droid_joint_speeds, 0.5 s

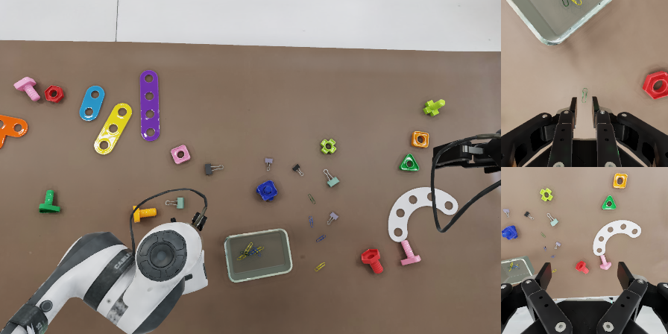R joints 4 -2 0 -96 0 93 10, 539 -356 346, -2 1 -100, -8 -100 -1, 88. L joints -27 -3 -12 -138 1 134 82, 397 137 69, 0 3 -100, -88 48 2, 22. Camera 451 16 883, 15 -3 -99, 1 -100 3

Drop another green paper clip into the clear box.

[0.00, 0.00, 0.00, 0.00, 0.00, 0.00, 0.00, 0.00, 0.02, 0.12, 0.01, -0.05, 0.03, 0.17, 0.04, 0.75]
